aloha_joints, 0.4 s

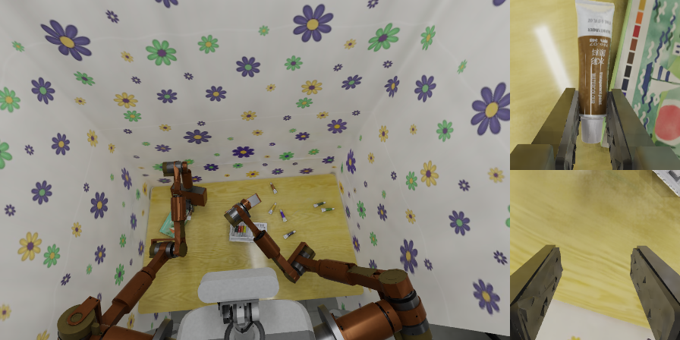R joints -35 115 71 -91 164 -105 10, 455 10 99, 26 10 -96, -46 89 -4, 32. L joints 8 97 65 62 28 -129 20, 485 256 64, -34 11 -93, 27 96 1, 11. Camera 75 -36 1255, 45 -3 -89, -8 -100 -1
[0.131, 1.694, 1.143, 1.079, 0.484, -2.256, 0.347, 0.13, -0.607, 2.006, 1.237, -1.592, 2.864, -1.829, 0.166, 0.38]

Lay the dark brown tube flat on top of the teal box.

[0.177, 1.629, 1.233, 1.143, 0.469, -2.330, 0.560, 0.07, -0.607, 2.006, 1.237, -1.592, 2.864, -1.829, 0.166, 0.37]
